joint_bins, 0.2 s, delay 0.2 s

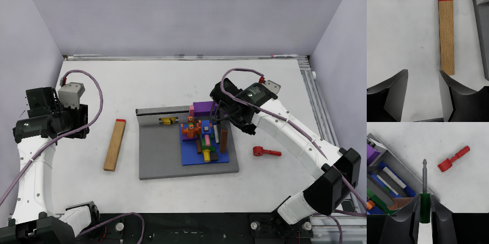R joints 39 88 86 -80 40 75, 271 -197 216, 49 -43 -76, -65 -76 2, 14. L joints 13 63 63 -52 14 18, 267 338 205, 63 -10 -77, -17 -99 -1, 44. Camera -168 9 954, 52 0 -86, -1 -100 0

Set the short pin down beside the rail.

141 134 137 126 128 128 0 128 128 128 128 128 128 127
